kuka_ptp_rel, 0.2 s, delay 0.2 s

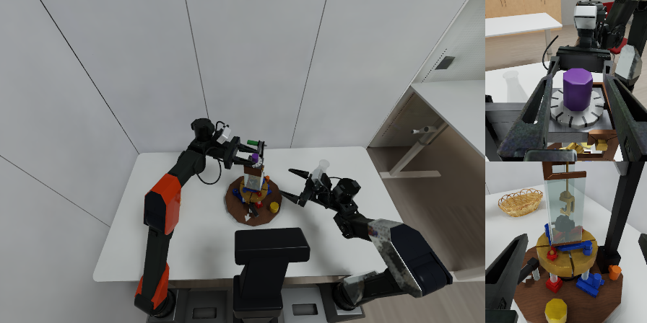R joints 16 87 -30 -58 44 -1, 308 -130 222, 51 86 -1, 86 -51 1, 91. L joints -26 127 -121 1 -83 10, 353 -16 304, -32 -95 1, -95 32 -2, 41. Camera -75 21 831, 62 0 -79, -3 -100 -2

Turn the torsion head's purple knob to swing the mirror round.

R: GRIP(91.2)
L: PTP_REL {A1 -0.08, A2 0.13, A3 -0.11, A4 -0.09, A5 0.06, A6 -0.08}
L: GRIP(40.5)
